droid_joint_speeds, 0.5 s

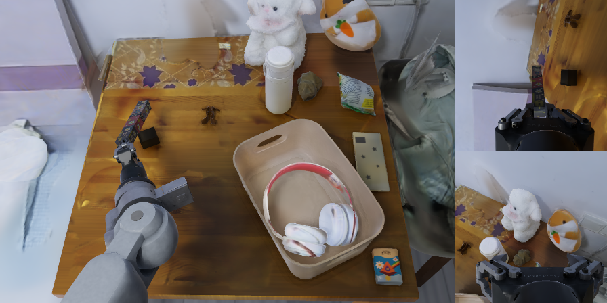R joints -117 -57 66 89 146 -28 22, 665 -216 333, 56 9 -83, 16 -99 -1, 102. L joints 53 -34 12 -103 26 41 6, 618 307 154, 92 5 -38, -38 -5 -92, 20. Camera 65 199 878, 53 -10 -84, -29 -95 -8

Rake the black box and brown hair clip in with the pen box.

[0.00, 0.00, 0.00, 0.00, 0.00, 0.00, 0.00, 0.00, 0.52, -0.22, -0.57, 0.00, -0.45, -0.26, -0.32, 0.87]
